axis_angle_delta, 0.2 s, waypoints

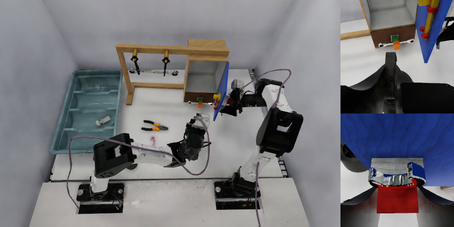R 342 -258 185, 22 91 -36, 97 -23 0, 46. L 263 -127 197, 97 -25 -3, -26 -97 -4, 14. Camera -167 10 942, 53 -2 -85, -2 -100 1

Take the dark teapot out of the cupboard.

right position: 0.0 0.0 0.0; rotation: -0.96 0.18 0.22 0.1; gripper: 0.1
left position: -1.2 0.1 -2.2; rotation: -0.85 -0.18 0.49 3.6; gripper: 0.0
